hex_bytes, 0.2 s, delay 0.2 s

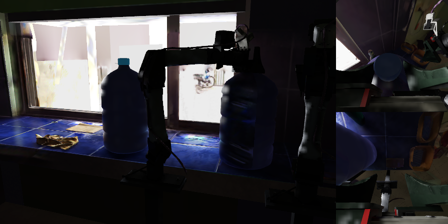R 556 148 1005, 16 87 46, 95 -1 -30, 87. L 366 69 1139, 87 9 49, 49 -3 -87, 86. Camera 475, 0 22 98, 100 0 0

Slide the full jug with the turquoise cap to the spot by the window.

80080080080080080000080E7FD7697FF81A803012
